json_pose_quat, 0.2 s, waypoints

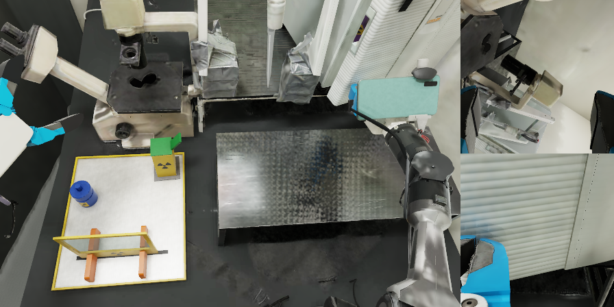R 481 -402 282, 93 -9 -36, -10 -100 -1, 0. L 453 265 382, 92 -36 -16, 32 44 84, 125. Camera -3 10 856, 50 -12 -86, -14 -99 6
{"right": {"position": [0.481, -0.402, 0.282], "rotation": [0.025, 0.822, -0.041, 0.567], "gripper": 0.000}, "left": {"position": [0.453, 0.265, 0.382], "rotation": [0.614, 0.486, 0.587, 0.205], "gripper": 0.125}}

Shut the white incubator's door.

{"right": {"position": [0.501, -0.401, 0.299], "rotation": [0.028, 0.812, -0.035, 0.582]}}
